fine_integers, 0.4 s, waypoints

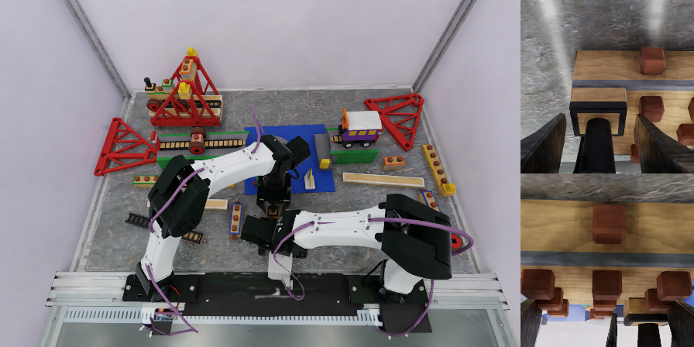R 174 -34 43, 34 -2 -94, 6 100 0, 77. L 218 -5 54, 0 0 -100, -6 -100 0, 42. Camera -110 4 850, 49 3 -87, 1 -100 -3
17353,-3414,4338,877,27885,-137,7739,21819,-519,5351,31400,-935,0,4248

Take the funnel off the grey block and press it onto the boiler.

17243,-3408,4142,840,27916,-223,6280,21735,-371,4909,31489,-923,-12,4196
